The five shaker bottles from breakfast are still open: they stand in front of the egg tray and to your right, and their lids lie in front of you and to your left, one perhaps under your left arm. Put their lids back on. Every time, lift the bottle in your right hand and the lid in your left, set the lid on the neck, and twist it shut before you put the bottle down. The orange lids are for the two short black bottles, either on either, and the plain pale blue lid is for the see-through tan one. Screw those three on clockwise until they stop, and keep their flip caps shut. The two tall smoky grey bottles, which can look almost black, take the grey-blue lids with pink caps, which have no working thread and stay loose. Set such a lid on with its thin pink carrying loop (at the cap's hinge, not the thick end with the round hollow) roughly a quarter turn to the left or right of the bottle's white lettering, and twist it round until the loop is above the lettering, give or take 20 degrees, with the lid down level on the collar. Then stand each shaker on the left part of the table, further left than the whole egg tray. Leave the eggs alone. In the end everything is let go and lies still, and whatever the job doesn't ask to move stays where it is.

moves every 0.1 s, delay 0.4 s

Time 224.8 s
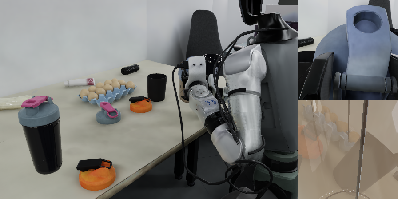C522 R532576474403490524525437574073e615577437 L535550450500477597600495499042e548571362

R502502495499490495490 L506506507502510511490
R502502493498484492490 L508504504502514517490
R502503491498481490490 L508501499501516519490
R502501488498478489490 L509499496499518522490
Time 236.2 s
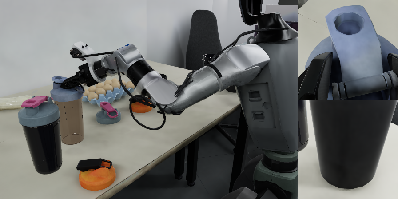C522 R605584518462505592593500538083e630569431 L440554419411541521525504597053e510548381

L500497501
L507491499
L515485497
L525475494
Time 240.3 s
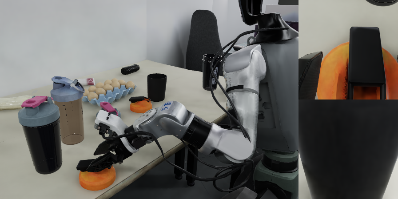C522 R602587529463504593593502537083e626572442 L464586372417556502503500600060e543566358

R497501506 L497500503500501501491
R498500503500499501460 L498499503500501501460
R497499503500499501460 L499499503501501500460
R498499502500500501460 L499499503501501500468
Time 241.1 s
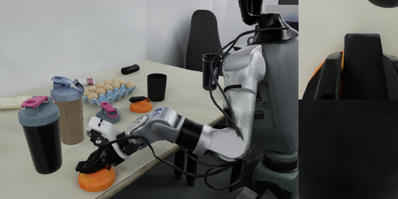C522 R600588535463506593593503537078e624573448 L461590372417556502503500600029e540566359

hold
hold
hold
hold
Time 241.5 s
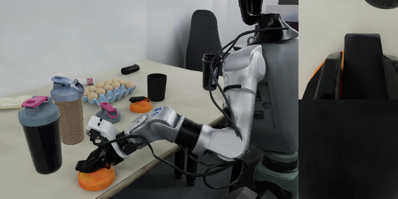C522 R600588535463506593593503537078e624573448 L460590373417556503504500600029e540566359

hold
R499493496502497500490 L505489506500506501490
R498487492503494499490 L510479512501511502490
R492484482504488499490 L523470528502521504490
R487483475505485499490 L533469542504527505490
R477485466506483498490 L542471552504533505490
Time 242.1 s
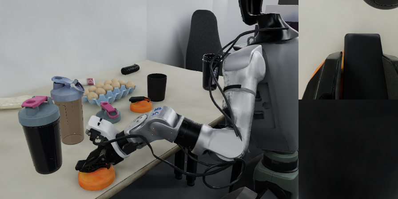C522 R599588535463506593593503537078e624572448 L460589373417556503504500600029e540566359

R469485462507482497490 L546474556505535505490
R462488459507482497490 L548478555504536505490
R459490460507483496490 L548479553505536506490
R457492461507486496490 L547482550504536506490
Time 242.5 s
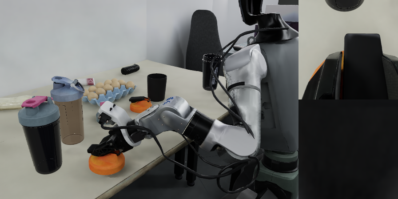C522 R597584529451504587587499549078e628571444 L469581382419553523528500596029e544562354

R456493462506487495490 L546484547503536506490
R455495463505488495490 L545485545502536506490
R454497464505489495490 L545486543502536506490
R454499465504489496490 L544488540502536505490
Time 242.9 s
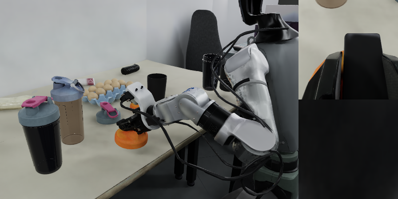C522 R584580516434500575575492566078e630570438 L485574401434547559566498575029e549558349

R454500465504489496490 L544489538503536505490
R454501465504489496490 L543489537503536504490
R452500465504489497490 L543490535503535504490
R454500465504488497490 L542491533503535503490
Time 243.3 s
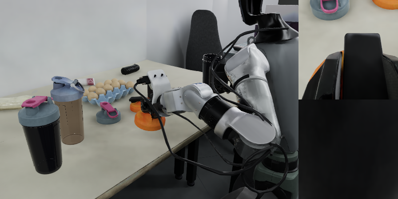C522 R569578503424499565564482575078e628570435 L500568417463542583592503540029e547554347

R457500466503488498490 L540492531504534503490e463491517
R462500467503488499490 L539492531504534502490e460490523
R465500469503488500490 L539492530504534501490
R470500472502490500490 L536492528503531499490
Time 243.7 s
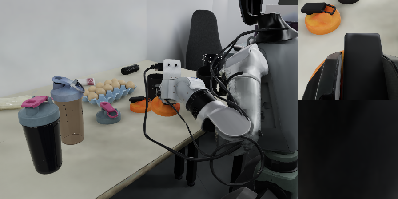C522 R553578492416499554553475581078e625572434 L516563430501537593599509496029e537552350

R474500475502491500490 L534495525502528498490
R484500483500494500490 L528499520500523497490
R491501490499497500490 L524500517500519497490
R495501494 L513502510499511497490
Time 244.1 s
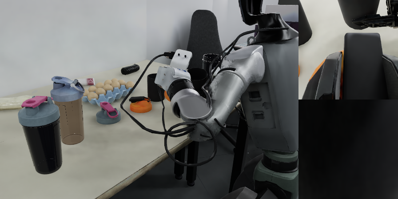C522 R541577483409498542541469586078e621574436 L529558442538533587588518455029e523550359

R496499496 L505503505498505498490
R497499496 L500502501
R497498496 L499498502
R497498496 L499497502
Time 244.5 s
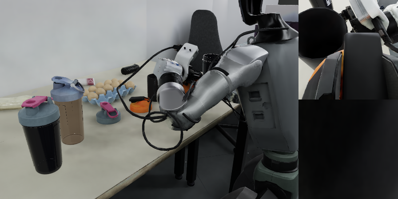C522 R537578479407499537536467588078e619575436 L539556449561530573572519433029e515552371

R498498498 L499497502
L499498501
hold
hold
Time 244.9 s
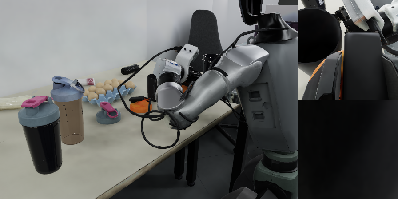C522 R536578478407499537536468588078e619575436 L540557450563531571570516430029e514552373

hold
R501500499 L503495514500497501490
R502500497 L507491527498495502490
R502500496499499500490 L512490539495493502490
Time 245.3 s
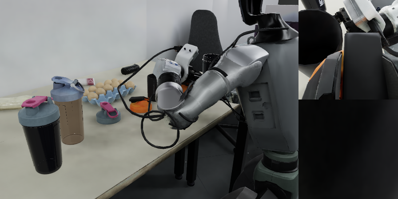C522 R536577478407499537536469588078e619575436 L540557450563531571570516431029e514552374

R503500496 L516493543492492501490
R503500496 L514496541491492500490
R504501496499500500490 L509500537490492501490
R503501497 L504503526492493501490
R502500498 L503503518494495501490
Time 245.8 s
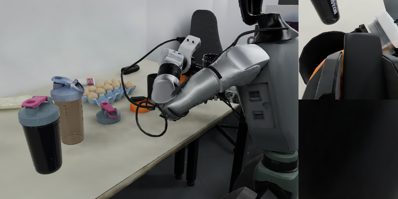C522 R536577477407499537535469588078e619575435 L542551461558532575573520435029e511551385

L500507511494495501490
L500508508494494501490
L499511505495493500490
L499511504497493499490
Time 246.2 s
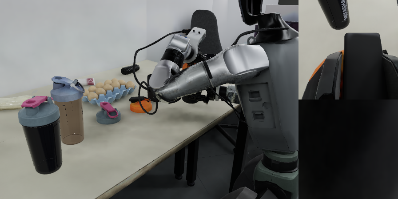C522 R537577476407499536535470589078e620575434 L546549473552538576578517439029e510548402

L496508501499493498490
L495505498500492498490
L492504496501491498490
L492504494502491497490
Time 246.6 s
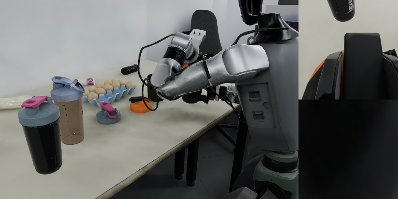C522 R537577476407499536535470589078e620575434 L546552476546543578582513444029e511548406

L493503495505491495490
L493502496507491494490
R500498501 L495503499509491494490
L497503501509491495490
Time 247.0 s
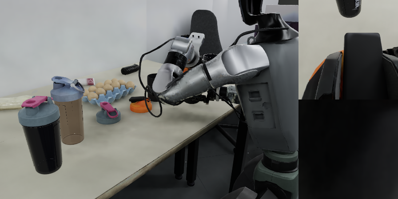C522 R537578476407500537535470589078e620575434 L545554475541542581587510451029e513552404

R499499497500493502490 L503505500508500503490
R499498493500485504490 L509506498506508510490
R498498488501477505490 L513508493503517518490
R498498485502473506490 L514510490501519520490
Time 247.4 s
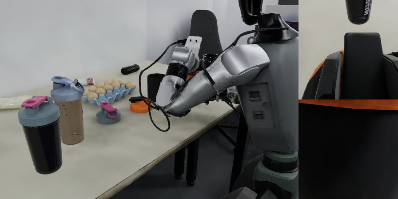C522 R537578476407500536535470589078e620574435 L543555474535531588592505461029e515558399

R499497483504470505490 L515510487500523522490
R501501485505469503490 L515509487500524522490
R503501485507469501490 L515510486500526522490
R504502485508470500490 L513511486499526521490
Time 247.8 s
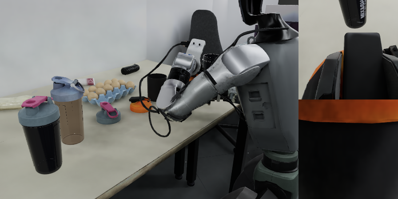C522 R537578474402497521521470593078e621574440 L546556472541530586586518453029e514558396

R505503487509472498490 L511511486499525519490
R505503488510474497490 L509510486499524518490
R505503490509478496490 L507509488499521515490
R505503492509481495490 L505508490499519513490
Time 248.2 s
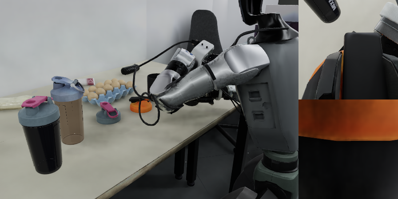C522 R537578470401494486489464593078e620573452 L550558467556542571561537430029e510551395

R503502496505488497490 L502506496500511508490
R502500499503494499490 L500503501501504504490
L498501503
R500498500 L497500504
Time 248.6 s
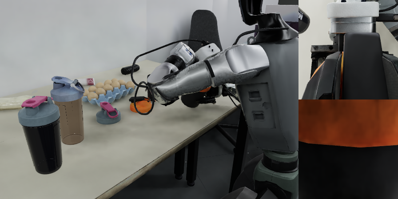C522 R538579466409500457462455581078e617571460 L554561462565555552529545416029e508547397

R500498500 L497500504
R500498501 L497500504
R500498500 L497499504
R500498500 L498499503
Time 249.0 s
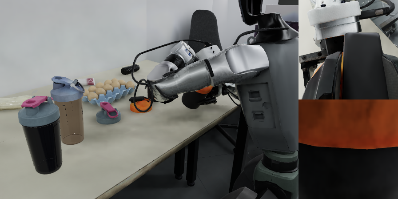C522 R539580465413504451455454577078e616571463 L555562460567558547521546413029e508546398

L498499503
L497499503
L497500503
L497500503
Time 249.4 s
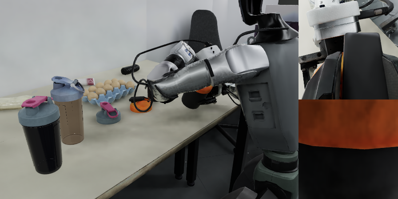C522 R539580465413504451455454576078e616570463 L555562460566558547520546414029e508546398

L497500503
R502500498504493497490 L499502498500506505490
R503501496508486495490 L500505494499514510490
R505503495511482492490 L501508490499520513490
R506506495511482490490 L500510489498521513490
R505505495507488492490 L500508491498515508490
R504505495504493495490 L500506493498508505490
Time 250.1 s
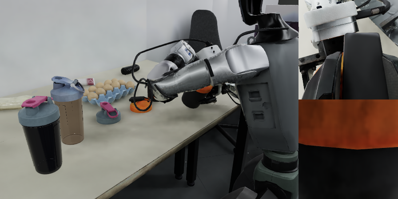C522 R539579465415507447451452573078e615570464 L555562460567560544515547413029e508545398

R505504493502494498490 L501506492497505502490
R504503495502495499490 L501505494497503502490
R504502496502496499490 L500504495498502502490
R503502496502497499490 L500504495498502501490
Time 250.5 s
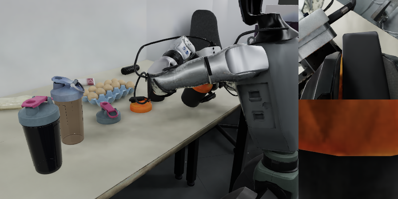C522 R539579466424518437438450561079e612567470 L555563459567566534495550414030e508543402

R503501496502497499490 L500503495498502501490
R503501496502497499490 L499503496
R503502496502497499490 L500503495498502501490
R502502496502497499490 L500503495498502501490
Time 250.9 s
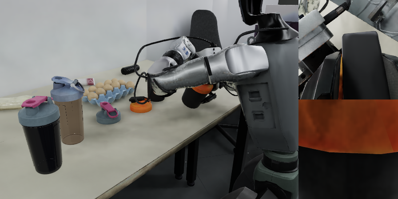C522 R540580465425519436437451559079e612567470 L555563459567567533493549413031e508543402

R502502496502497499490 L500503496
R502502496502497499490 L499503496
R502501496502497499490 L500503496
R502501497 L500503496
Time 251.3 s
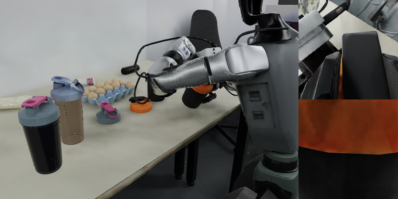C522 R540580465426519436436451559079e612567470 L555563458567567532492550413031e508543402

R502501497 L500503496
R502501497 L500503496
R502501497 L500503496
R502501497 L499503496
R502501497 L499503496
R502501497 L499503496
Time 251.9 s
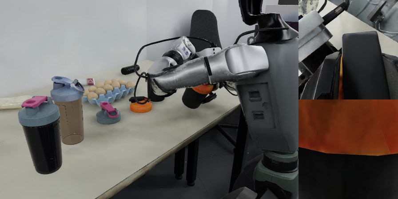C522 R540580465426520435436451559079e612567470 L556564458567567532492549413031e508543402

R502501498 L499503496
R502501498 L499503496
R502501498 L499503496
R501501498 L499503496
R501501498 L499503496
R501501498501499500514 L499503496
R501501498501499500505 L499503496
R501500498 L499503497
R497502506499504499500 L500500499499500500472
R498502506499504498500 L500499499499500500472
R499502506499503498500 L501499499500500500472
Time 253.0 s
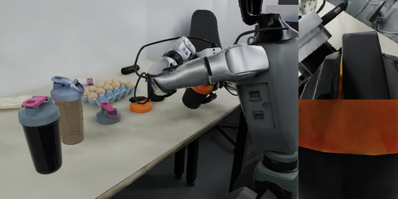C522 R541580463428520433434450556081e612567470 L555564458567568530490548413030e508543402

R499503506499503499500 L502496497
R499504505 L503493496
R498505506 L505487493
R497506505 L507482490
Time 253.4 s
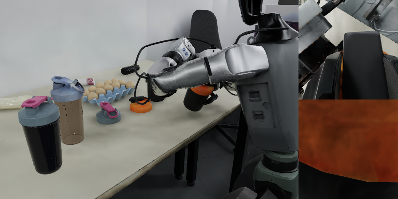C522 R541580462430521432433449554082e612567470 L555565457566569530491547412029e508543402

R497508505 L508479487
R498509505 L509478485
R499507505500504499500 L504483488498493499490
R501504505501508498500 L498489492497485499490
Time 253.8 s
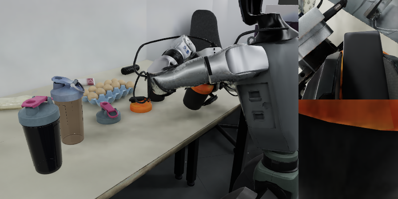C522 R540582464428521433434450556082e611567470 L555563457565569531491548412029e508542401

R503500507501514497500 L490495496497477499490
R505497511502518496500 L487497498497473498490
R508496514502522496500 L482499498497470498490
R510494517502525495500 L480501497496470497490
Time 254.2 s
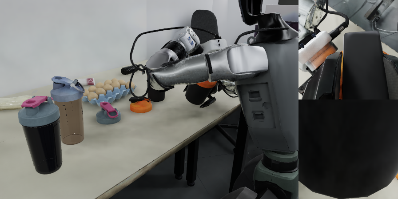C522 R540584465427521435435450558082e610568470 L556556453563570534495547412029e507538399

R513493521500526495500 L475503495496469496490
R514492524499526495500 L472504494497469495490
R518493527497527496500 L468505491498469495490
R521493529496527497500 L466504489498469495490
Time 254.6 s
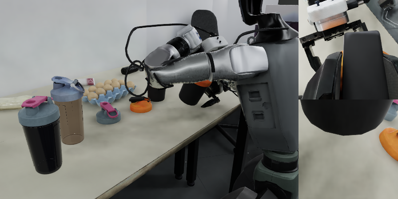C522 R542585469416526453447453571082e620567466 L551555453550570551525545414029e506536394

R525493532494527499500e523486485 L461503486499469495490
R527493533493526500500e520487486 L458503484500470494490e506498465
R531494535491525501500 L453503481501470494490e511493451
R532494537490525503500 L454501480502471492490
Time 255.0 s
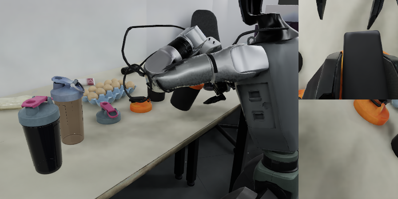C522 R548584476407531481468459585082e630563460 L541556450533570564557540428029e506537389

R535496540489525506500 L455498481505473491490
R537497542489526508500 L451496479506473492490
R541500545490525510500 L444493476507472494490
R542500545491524511500 L438490474508471496490
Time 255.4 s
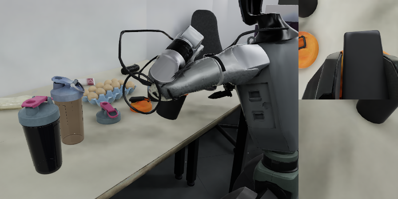C522 R558582487405532507496467594082e637560455 L525559444510570570582534454029e509537376

R542502544492522512500 L437491470507472495490
R541503543493521513500 L437494467506472494490
R537504540496519514500 L438496465505473493490
R534505537497517513500 L439498463505473493490
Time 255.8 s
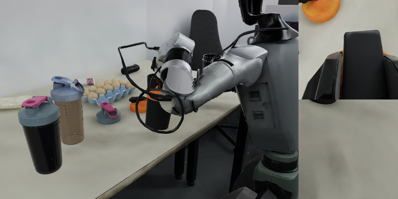C522 R570582501408525531526481595082e638560450 L509561435494568573596523486029e515540364

R526506531499515510500 L442500462504474492490
R520506527500513508500 L446502463504474491490
R513505515500508504500 L455504467503477492490
R509504507500504501500 L462506471501480493490
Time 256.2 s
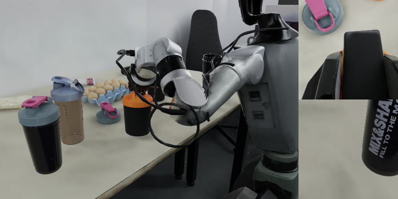C522 R581583515414513550550495587082e635564450 L488560424475565572597514520029e519542359

R506502501 L473511477500484494490
R505501500 L479512482499487495490
R504500500 L490517489499493497490
R504500500 L497520494499497499490
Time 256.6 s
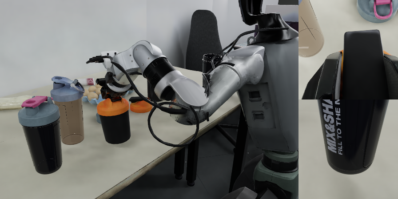C522 R586584523420506560560500580082e631567452 L470560412461564566587503549029e519542359

R503500500 L501518497
R502500500 L501512499
L505507494499501501490
L509507489500500501490
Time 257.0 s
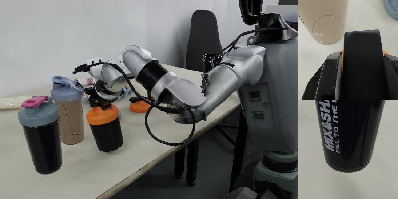C522 R586584524421506561561500579082e631567452 L464565407455566561579497561029e519543360

L511507485501500501490
L512506485501500501490
L509506489
L506506493
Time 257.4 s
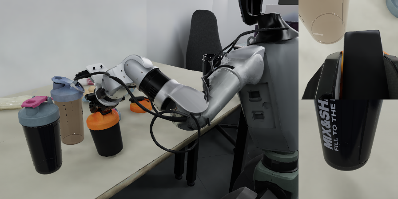C522 R587585523421506561561500579082e631567452 L464567407454563562579498561029e521546359

L504507495497500498490
L504507496497500498490
L504507496497500498490
L504507497498500497490
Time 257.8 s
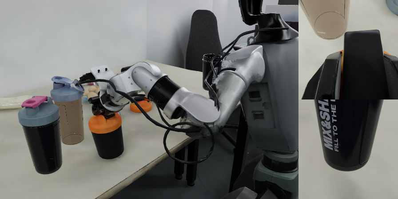C522 R587585523421506561561500579082e631567452 L466567403451559564579499561029e525548356

L503507497498500497490
L502506497
L502506498
L501505498
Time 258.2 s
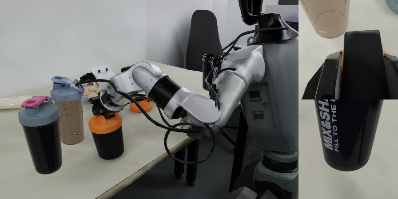C522 R587585523421506561561500579082e631567452 L466567403451559564579500561029e525548356

L501504499
L501504499
L501504499
L501503499
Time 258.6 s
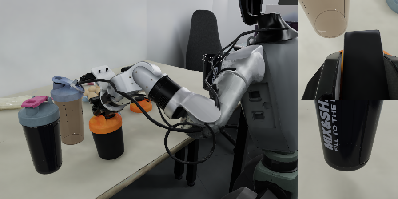C522 R587585523421506561561500579082e631567452 L466567403451560564580500561029e525548356

L501503499
L501503499
L501503499
L501503499
L501503499
L501503499
L501503499500499499540
L501503499500499499540
L499501499500499500540
L498495502501501503528
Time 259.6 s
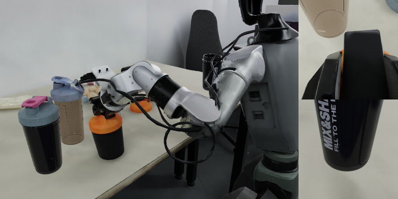C522 R587584523421506561561500579082e631567452 L466567403452560564580500560029e525548356

L498493503502501503513
L498492504502501503505
L498493503
L499495503
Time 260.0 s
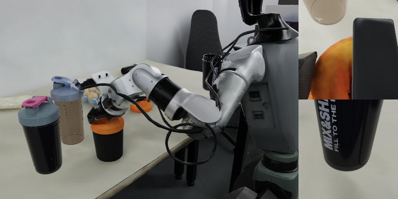C522 R587584523421506561561500579082e631567452 L468571401454564562579497562073e525548355

L500497502
L503491497502501503500
L507485492504501504500
L513473483509500507500
